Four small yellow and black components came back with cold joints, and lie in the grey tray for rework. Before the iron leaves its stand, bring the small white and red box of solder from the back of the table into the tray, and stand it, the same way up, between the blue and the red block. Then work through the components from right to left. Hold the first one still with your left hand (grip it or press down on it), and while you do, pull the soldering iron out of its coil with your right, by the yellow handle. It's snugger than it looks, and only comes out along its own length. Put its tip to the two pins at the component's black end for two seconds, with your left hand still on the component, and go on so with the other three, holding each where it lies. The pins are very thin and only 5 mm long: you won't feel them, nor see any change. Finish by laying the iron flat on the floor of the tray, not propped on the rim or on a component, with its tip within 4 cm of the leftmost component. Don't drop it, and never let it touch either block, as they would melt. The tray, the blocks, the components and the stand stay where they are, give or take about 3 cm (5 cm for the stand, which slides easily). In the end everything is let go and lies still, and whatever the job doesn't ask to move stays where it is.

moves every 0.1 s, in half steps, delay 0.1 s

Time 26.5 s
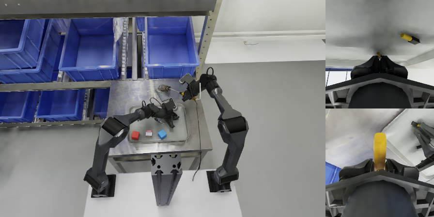C557 R537704405468590529433500425019 L524730384568569525468498595000

R561484445 L498510496
R561486441 L498510496
R548500426492502500490 L498510496
R530516413488506497490 L498510496
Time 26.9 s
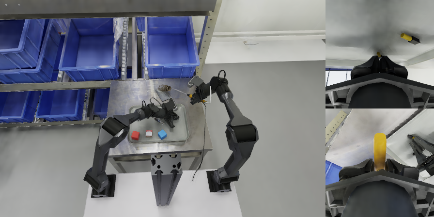C557 R547699397469590532433503426019 L524730384568569525468498595000

R516528413484508497490 L498510496
R512536413484510495490 L498510496
R510540414484512495490 L498510496
R508544412484514493490 L498510496
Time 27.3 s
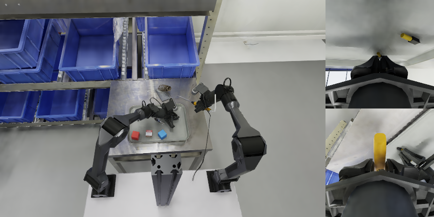C557 R551699383472591530429501429019 L524730384568569525468498595000

R508544412484514493490 L498510496
R508544420484512493490 L498510496
R508542430484510493490 L498510496
R507542444484510493490 L498510496
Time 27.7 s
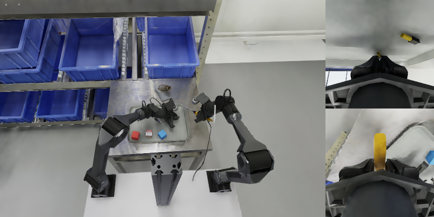C557 R552702369477593528424501434019 L524730384568569525468498595000

R506538460486506493490 L498510496
R506542468486506493490 L498510496
R505544474486504495490 L498510496
R505544476486504495490 L498510496
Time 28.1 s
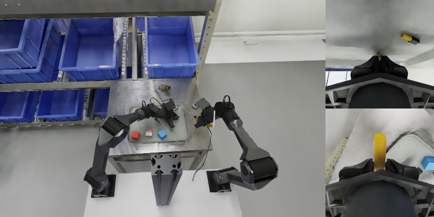C557 R553703363479594527422501438019 L524730384568569525468498595000

R503544480488502495490 L498510496
R503542480488502495490 L498510496
R505542482488502493490 L498510496
R505542482488502493490 L498510496
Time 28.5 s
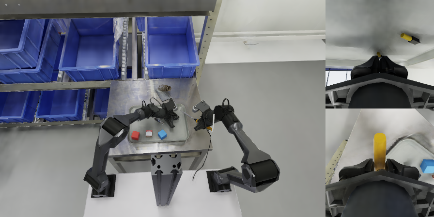C557 R553706360480594527421500439019 L524730384568569525468498595000

R505540484488502493490 L498510496
R505536488488500495490 L498510496
R504532492488500495490 L498510496
R504530494488498495490 L498510496
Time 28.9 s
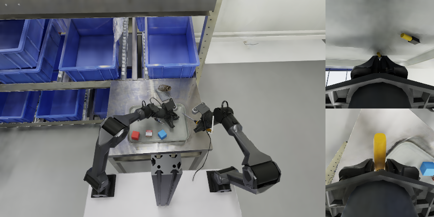C557 R553707359481595526420501440019 L524730384568569525468498595000

R504530494488498495490 L498510496
R504530494488498495490 L498510496
R504528494490500496490 L498510496
R504522496492500496490 L498510496
R504512498 L498510496
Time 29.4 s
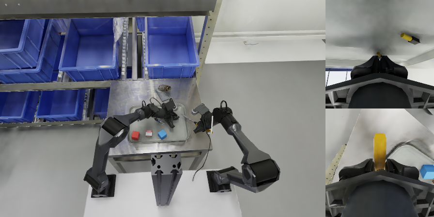C557 R553710358482596523420500440019 L524730384568569525468498595000

R502504500 L498512496
L498510496
L498510496
L498510496
L498510498
R496506498 L498510496
R494512498 L498510496
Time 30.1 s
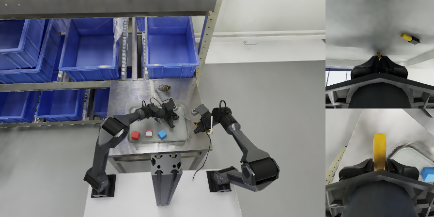C557 R553711358483596522420500440019 L524730384568569525468498595000

R494512498500500502490 L498510496
R494512498 L498510496
R492514496 L498510496
R492510496 L498510496
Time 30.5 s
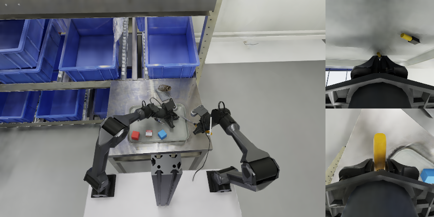C557 R553712357483596522421500439019 L524730384568569525468498595000

R492508496 L498510496
R490506497 L498510496
R492506498 L498510496
R496504500 L498510496
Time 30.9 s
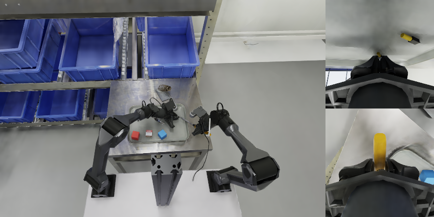C557 R552714357483596522421500439019 L524730384568569525468498595000

L498510496
L498510496
L498510496
L498510496
L498510496
L498510496
L498510496
L498510496
L498510496
L498510496
L498510496
L498510496
L498510496
L498510496
L498510496
L498510496
L498510496
L498510496
L498510496
L498512496
L498510496
L498510496
L498510496
L498510496
L498510496
L498510496
L498510496
L498510496
L498512496
L498510496
L498510496
L498510496
L498510496
R502484494 L500482500502500498500
R506470490 L502452502508500494500
R508460490500496500490 L502426502512500491500
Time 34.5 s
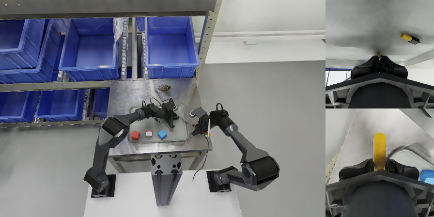C557 R551714357483596522420499439019 L524730384568569524468498595000

R508452494502494502490 L502400504517500487500
R508458498502494502490 L506394506519500485500
R505474512504484502490 L483390513517498487500
R501488526506476504490 L457398518513496489500
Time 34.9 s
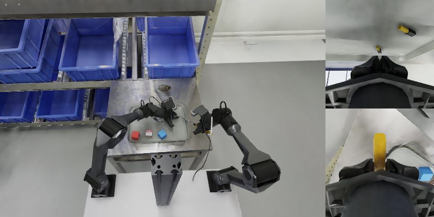C557 R552709356481596521421498438019 L523725384569568526468495595000

R498496536506470504490 L437430519504492494500
R494500540506468504490 L431460517500492498500
R494498536508476504490 L449472511498494498500
R492496540508474506490 L460490506496496500500
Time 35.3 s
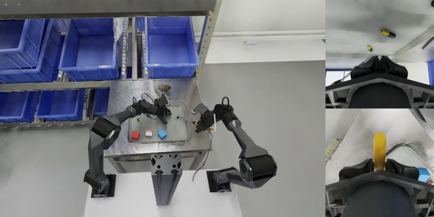C557 R552710360476595519431497427019 L512723387566569528465496594000

R492498546508472506490 L466502502492496500500
R487498553510468508490 L480492501496496498500
R485498555510468508490 L494480502
R483496555510466508490 L506470502502498494500
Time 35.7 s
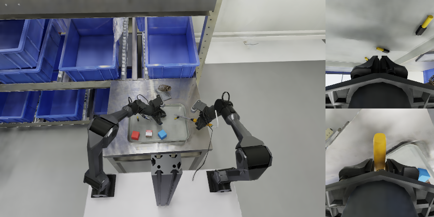C557 R551712366471594517441497419019 L505727387564573525464499593000

R481496555510466508490 L510466504504498492500
R479494551508468508490 L510466504504498492500
R480490543508472508490 L510468504504500492500
R480488533506476508490 L508470504504500494500
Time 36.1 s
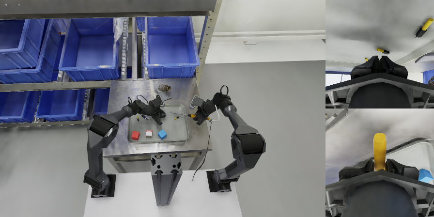C557 R548715377465593515458499409019 L505727386564573525463500593000

R485484517504484508490 L506476504
R488486509504488508490 L504484504
R490488503502490508490 L504490502
R490488503502490506490 L502494502
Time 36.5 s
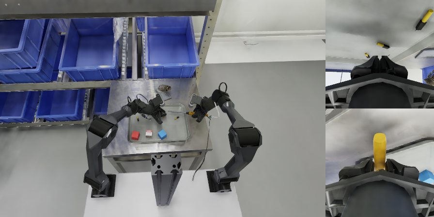C557 R547717382462592514465500406019 L506724387565571526463500593000

R490488505504492506490
R488488505504492506490
R488488507504492506490
R490484505504492506490
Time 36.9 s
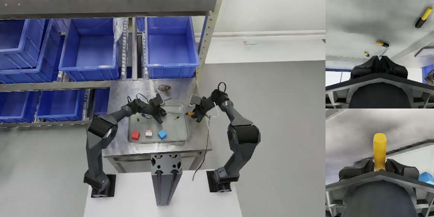C557 R546719382461592511469498405019 L506723387565571527463499593000

R490480503504494506490
R492476500504496506490
R492476498504498506490
R494474498504498506490
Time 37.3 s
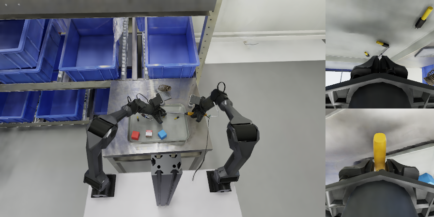C557 R546720383461591511471499404019 L506723387565571527463500593000

R494476498504498506490
R494478498
R496480498
R498484496
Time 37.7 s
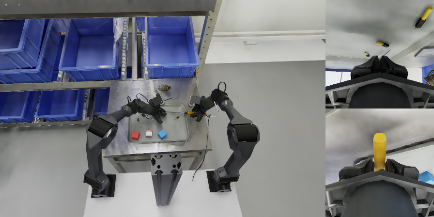C557 R546719384459590512471499404019 L506723387565571527463500593000

R498492496
R498498496
hold
hold
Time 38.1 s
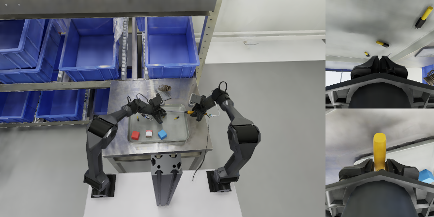C557 R545717384458590513471500404019 L506723387565571527463500593000

hold
L502518498
L504532498
L502534498
R498506496 L498544498
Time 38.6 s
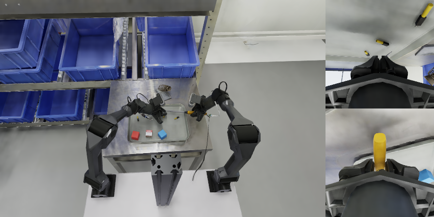C557 R545717384458590513471500404019 L506723387566570527464498593000

R498510494 L496548496
R498512494 L498544496
R498514494 L496542494
R498516494 L494540492
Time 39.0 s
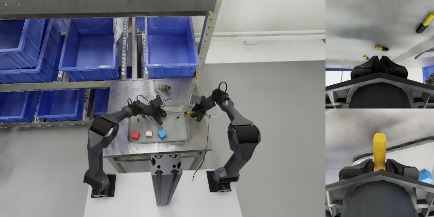C557 R545717383458590512471499404019 L506727388566569528463498593000

R498516494 L495542490
R498514496500502498490 L494540492494498502500
R498514496 L494534492494498502500
R498514494 L494528492494500502500
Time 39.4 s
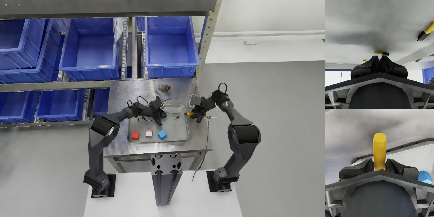C557 R545719382458590512471499404019 L506729387566569528463498593000

R498512494 L494524492
R498510496 L496524492494500502500
R498508498 L497524490494500502500
R498508498 L497524490494500502500
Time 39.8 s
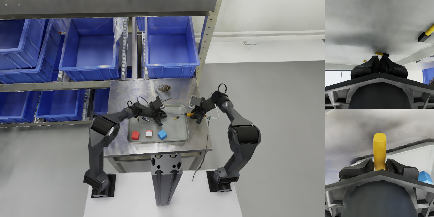C557 R545719381458590512471499404019 L506730387566569528463498593000

R498508498 L496520492
R498506500 L496518492
L496518492
L498516492
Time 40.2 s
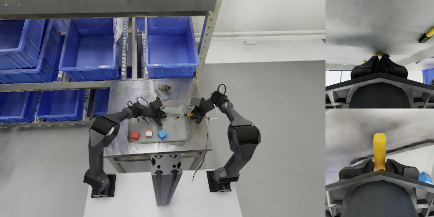C557 R545720381458590512471499404019 L506730387567569528463498593000

L498516494
L496514494
L496514494
L498512494
L498512494
L498512494
L498510496
L498510496
L498510496
L498510496
L498510496
L498510496
L498510496
L498510496
L498510496
L498510496
L498510496
L498510496
L498510496
L498510496
L498510494
L498510494
L498510496
L498510496
L498510496
L498510496
L498510496
R504490498 L498484498504500500500
R508478496 L500456502510500497500
R506468496 L502430504514500495500
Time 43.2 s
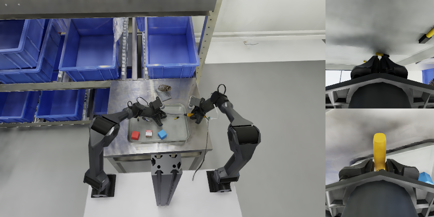C557 R545720381458590512471500404019 L506730387567569528462499593000

R504458496 L502404508520500491500
R502460498 L503402512522500491500
R488464499500502500490 L491392526523500489500
R472468501500504498490 L472392535523502489500
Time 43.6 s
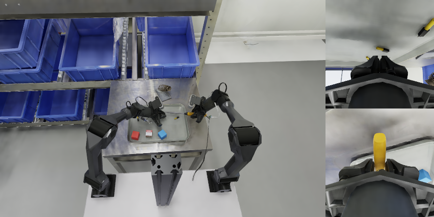C557 R545716381459590512470499404019 L505726386567568529463496593000

R454472504 L448410539516504493500
R440476503500504498490 L434424547512504497500
R454482504 L448434539512504497500
R460488506500504498490 L454450534508502498500
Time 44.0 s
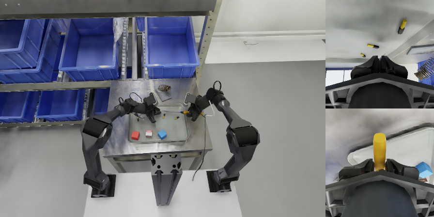C557 R538713381460591512469499405019 L496722389568568529466495594000

R464494508 L461462528504502498500
R465494510502504496490 L465468526502502498500
R471492511 L471470527
R477494513 L479472525504498496500
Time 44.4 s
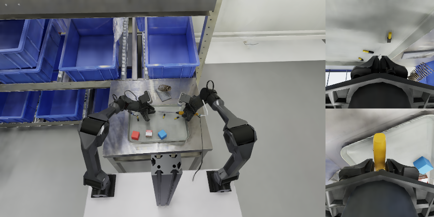C557 R532714381462592510467497406019 L489723391567570524468497595000

R483496515506504500490 L485472523504498496500
R485496515506502500490 L489470523506498496500
R487496515506502500490 L493470524506498496500
R489496513506502500490 L493468524506498496500
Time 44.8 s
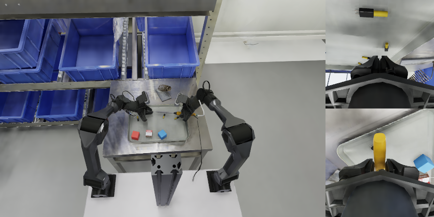C557 R529715381463592510466496406019 L485726391566572522469500595000

R489494515508502500490 L495466522506498496500
R489494515508502500490 L495466522506498494500
R491494514506502500490 L497464522508498494500
R495492514506500500490 L499460524508498494500
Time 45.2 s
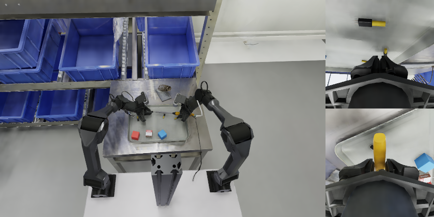C557 R527716381463592510466497406019 L483728391565573520469502595000

R497490514508500500490 L503456524510498495500
R499488514508500500490 L505454522510498495500
R499486514508500500490 L505454522510498495500
R499488512508500500490 L505454522510498495500
